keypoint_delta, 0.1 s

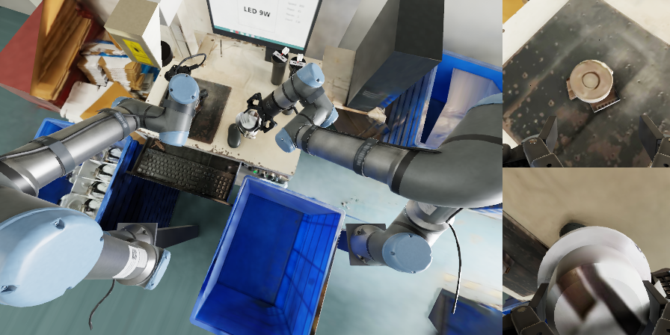R -3 750 383, -61 79 -10, 49 29 -82, 80. L -250 729 460, -24 87 42, 91 4 42, 75. Camera 868, 0 97 24, 100 0 0

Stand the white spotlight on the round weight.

R504500495512503470469483534 L504489490513503496501503502
